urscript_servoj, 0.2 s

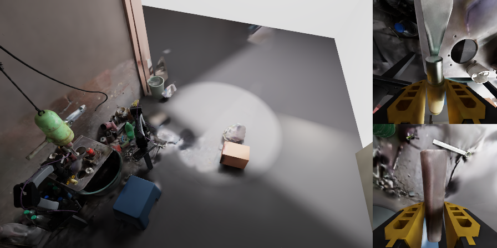R joints -36 133 34 4 1 13, 160 -481 -168, -8 4 -100, -75 -66 4, 30. L joints -42 83 56 -64 3 -62, 162 202 91, -6 -1 -100, 34 -94 -1, 29. Camera -842 3 1418, 43 -46 -78, -74 -68 0
servoj([-0.6355, 2.3235, 0.6010, 0.0650, 0.0166, 0.2187]) # right
rq_move(174) # right
servoj([-0.7349, 1.4552, 0.9691, -1.1180, 0.0506, -1.0741]) # left
rq_move(176) # left

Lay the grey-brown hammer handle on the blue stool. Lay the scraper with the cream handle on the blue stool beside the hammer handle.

servoj([-0.5941, 2.2562, 0.5836, 0.0341, 0.0313, 0.2624]) # right
rq_move(254) # right
rq_move(255) # left
